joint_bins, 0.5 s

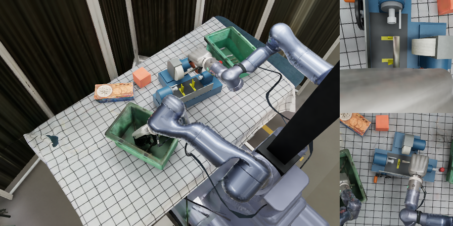R joints 89 -85 33 -90 28 89 -80, 507 -105 198, 15 15 -98, 98 -17 13, 8, tips -10 98 110, -28 109 139, -27 72 89, -41 85 76, -54 84 63. L joints -88 -79 3 -86 -58 48 75, 387 249 43, -45 -13 -88, 85 25 -47, 9, tips -1 102 105, 17 116 133, 22 85 85, 38 88 75, 62 88 84. Camera -26 490 1081, 41 -34 -85, -63 -77 0

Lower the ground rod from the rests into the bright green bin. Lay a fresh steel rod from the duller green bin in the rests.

112 145 128 117 126 114 124 0 128 128 127 128 128 128 128 128 128 128 128 128 128 128 128 121 147 125 113 117 130 136 0 128 128 128 128 128 128 128 128 128 128 128 128 128 128 128
